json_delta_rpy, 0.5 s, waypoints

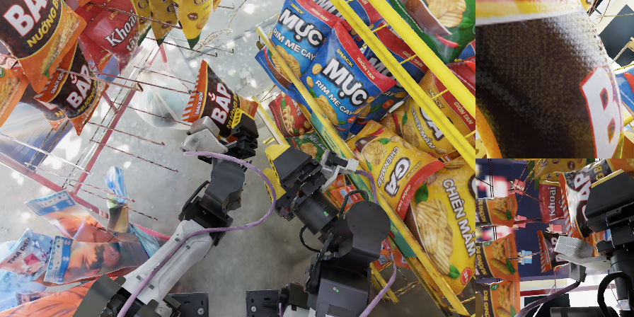R 248 -84 890, 79 61 -7, -7 -3 -100, 94. L 386 -11 789, 100 -2 -6, 2 -78 62, 66. Camera 68 -12 1427, 34 -3 -94, -4 -100 2

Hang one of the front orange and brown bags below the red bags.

{"right": {"position": {"x": 0.0, "y": 0.0, "z": 0.1}, "rotation": {"roll": 0.0, "pitch": -0.1, "yaw": 0.0}}, "left": {"position": {"x": 50.4, "y": -1.0, "z": -79.6}, "rotation": {"roll": 2.2, "pitch": -0.2, "yaw": 9.6}, "grip": 0.66}}
